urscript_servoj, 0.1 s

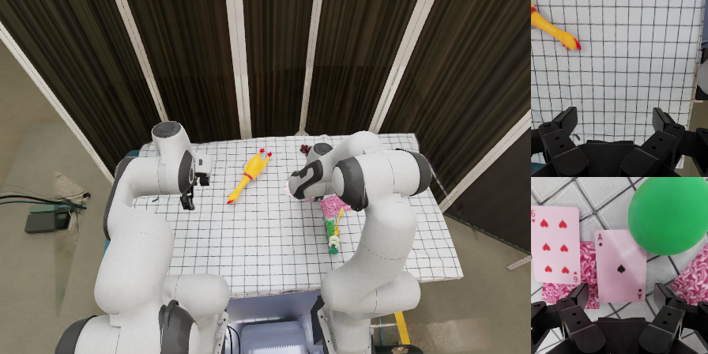R joints -1 20 9 -141 -1 163 -5, 478 -166 20, 2 6 -100, -53 -85 -6, 74. L joints 1 -41 0 -155 0 113 46, 326 257 298, 0 0 -100, -100 0 0, 85. Camera -198 30 1210, 54 -1 -84, -3 -100 0
servoj([-0.0203, 0.3535, 0.1643, -2.4606, -0.0112, 2.8420, -0.0865]) # right
rq_move(32) # right
servoj([0.0192, -0.7170, 0.0028, -2.6972, 0.0021, 1.9753, 0.8040]) # left
rq_move(0) # left

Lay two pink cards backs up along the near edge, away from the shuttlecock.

servoj([-0.0021, 0.3639, 0.1441, -2.4547, -0.0412, 2.8494, -0.0717]) # right
